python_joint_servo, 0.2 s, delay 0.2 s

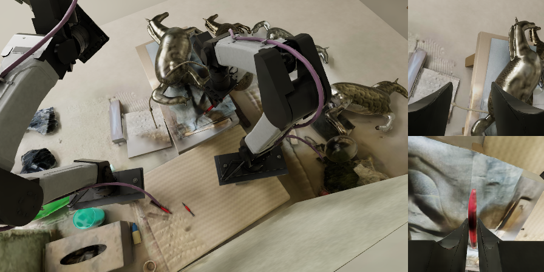R joints 19 87 50 -53 11 77, 220 -151 281, 8 -18 -98, -84 -54 3, 10. L joints -15 67 62 -29 -18 -39, 347 171 481, 84 10 -54, 35 -85 39, 47. Camera -165 -44 946, 37 -6 -93, -16 -99 0
right.servo_j([0.338, 1.514, 0.879, -0.919, 0.196, 1.341])
right.gripper.move(0.010)
left.servo_j([-0.260, 1.169, 1.079, -0.510, -0.308, -0.688])
left.gripper.move(0.047)

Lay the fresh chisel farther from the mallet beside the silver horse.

right.servo_j([0.338, 1.533, 0.827, -0.857, 0.178, 1.358])
right.gripper.move(0.000)
left.gripper.move(0.048)
